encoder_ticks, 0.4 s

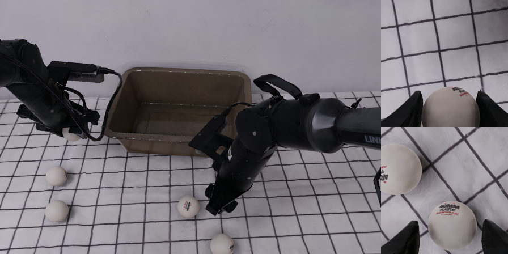R joints 37 115 -75 6 42 -22, 323 -26 44, 10 17 -98, 82 -57 -1, 45. L joints -4 112 -80 -5 44 8, 443 265 94, 30 -4 -95, -13 -99 0, 39. Camera 18 23 549, 69 2 -73, 0 -100 -2
2468,3359,1195,2117,2526,1799,45,2006,3323,1141,1986,2546,2136,39

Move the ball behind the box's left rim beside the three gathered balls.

2329,3298,1049,2170,2631,1944,45,1814,3169,1330,1988,2544,2091,38
